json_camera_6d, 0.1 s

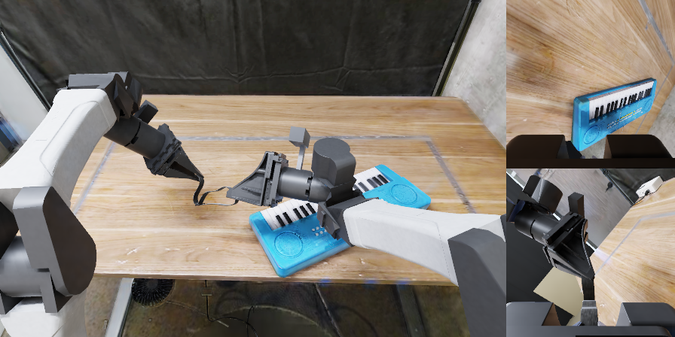R -37 52 568, -94 -17 29, 29 5 96, 16. L -115 15 589, 60 39 70, 66 -74 -15, 7. Camera 621, -1 -69 -72
{"right": {"position": [-0.037, 0.052, 0.568], "rotation": [0.176, -0.984, -0.005, 0.287, 0.047, 0.957], "gripper": 0.016}, "left": {"position": [-0.115, 0.015, 0.589], "rotation": [-0.458, -0.549, 0.699, 0.658, -0.738, -0.148], "gripper": 0.007}}

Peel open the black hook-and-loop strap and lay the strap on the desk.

{"right": {"position": [-0.035, 0.048, 0.566], "rotation": [0.356, -0.934, 0.006, 0.292, 0.118, 0.949], "gripper": 0.000}, "left": {"position": [-0.122, 0.011, 0.593], "rotation": [-0.538, -0.358, 0.763, 0.504, -0.862, -0.049], "gripper": 0.000}}
